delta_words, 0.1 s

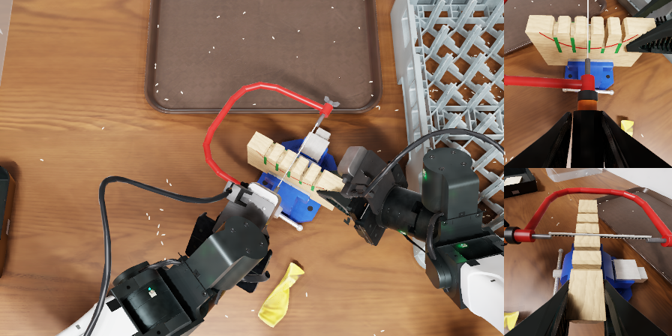R 108 782 250, -75 47 46, 52 -1 86, 27. L -4 770 189, 38 71 60, 86 -2 -51, 24. Camera 897, -1 94 34, 100 1 0

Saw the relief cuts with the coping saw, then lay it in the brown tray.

R tipaway 0 close 27 L right 5 up 2 away 7 tipaway 0 close 24
